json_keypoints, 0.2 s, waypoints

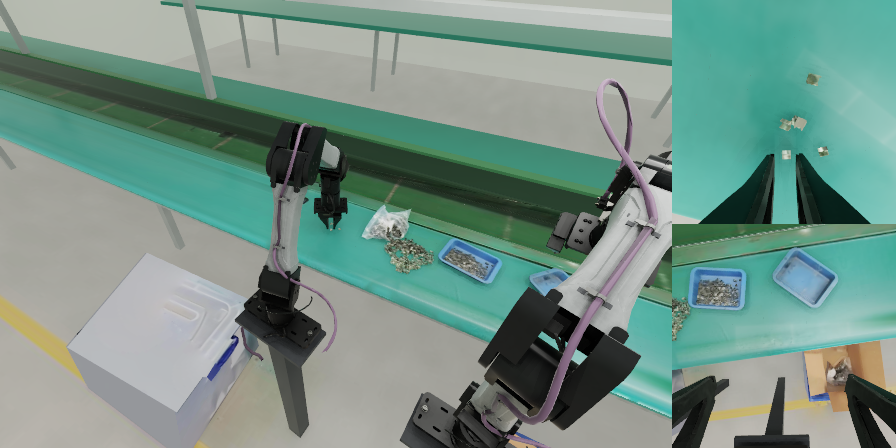R 271 -275 307, 48 1 -88, -2 -100 -2, 90. L 348 328 20, 1 0 -100, 58 -82 1, 15. Camera -301 -134 736, 62 42 -67, 57 -82 0
{"right": {"points": [214.3, -276.7, 412.4, 272.3, -220.5, 308.1, 270.3, -330.1, 305.6]}, "left": {"points": [347.1, 328.3, 140.2, 357.9, 313.9, 20.3, 337.8, 342.2, 20.1]}}

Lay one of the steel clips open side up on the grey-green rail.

{"left": {"points": [346.7, 326.0, 129.4, 354.6, 310.4, 9.4, 334.8, 338.9, 9.4]}}
